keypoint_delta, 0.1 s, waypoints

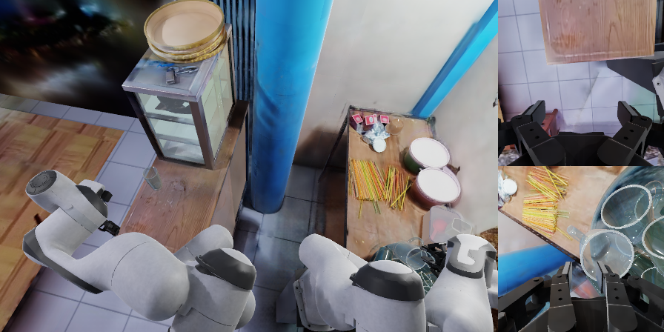R 634 989 263, -8 82 56, 12 57 -82, 30. L -477 872 313, -2 100 2, 95 2 -30, 85. Camera 1207, 0 84 54, 100 0 0

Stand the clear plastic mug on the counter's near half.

R500507502500498504501503496 L500500499500500501500500501
